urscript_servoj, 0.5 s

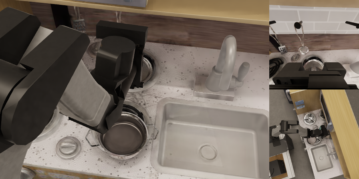R joints -17 123 51 51 -11 -6, 494 -117 60, 94 -7 -34, -7 -100 2, 17. Camera 2 -198 645, 59 9 -80, 15 -99 0
servoj([-0.2917, 2.1431, 0.8908, 0.8956, -0.1991, -0.0968])
rq_move(195)

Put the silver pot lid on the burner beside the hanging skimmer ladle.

servoj([-0.2700, 2.2603, 1.0004, 0.8847, -0.1621, -0.0780])
rq_move(216)
